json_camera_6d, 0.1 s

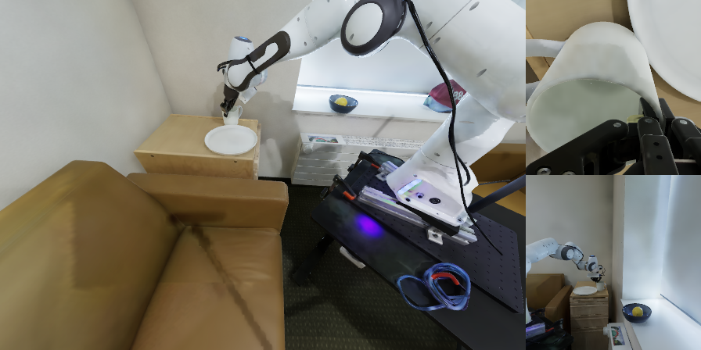R -199 -328 860, -37 54 76, -37 67 -65, 8. Camera 674, 6 -70 -72
{"arm": {"position": [-0.199, -0.328, 0.860], "rotation": [0.856, 0.515, 0.046, -0.366, 0.666, -0.650], "gripper": 0.008}}

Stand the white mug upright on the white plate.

{"arm": {"position": [-0.196, -0.344, 0.841], "rotation": [0.858, 0.512, 0.041, -0.366, 0.666, -0.651], "gripper": 0.000}}
